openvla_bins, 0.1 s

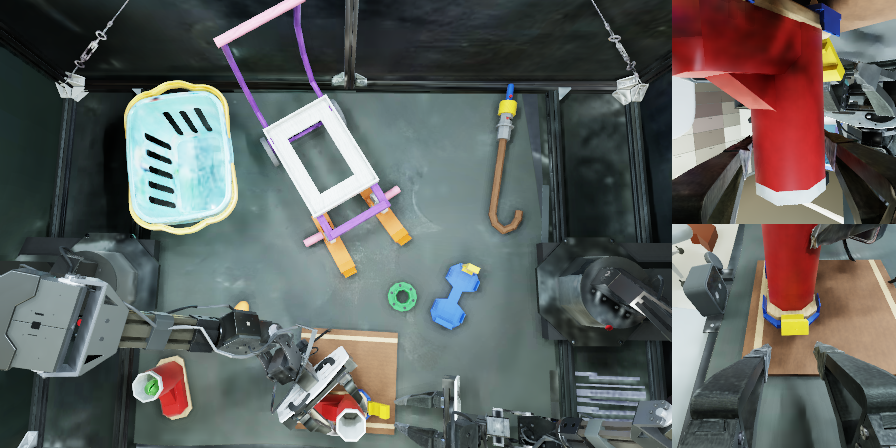R 118 348 775, -93 3 35, 2 -99 15, 32. L 22 331 724, 63 71 31, 72 -68 9, 48. Camera 866, -1 -15 -99

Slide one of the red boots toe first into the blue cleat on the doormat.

128 128 128 128 128 128 0 128 128 128 128 128 128 16
